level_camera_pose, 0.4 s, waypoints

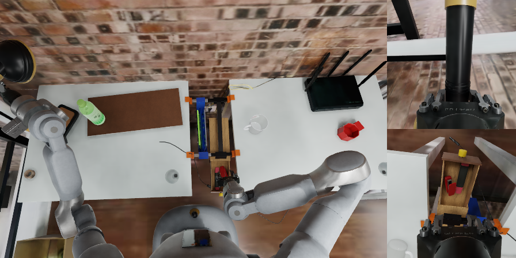R 143 1096 148, -3 87 50, -99 3 -13, 50. L -678 681 397, -82 3 57, 2 -100 9, 43. Camera 1148, 0 95 31, 100 0 0
R536774287497587550401503487050 L331670349418503557502400509043

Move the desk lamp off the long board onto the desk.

R536774287496587550401503487050 L328672353416503553503401510000
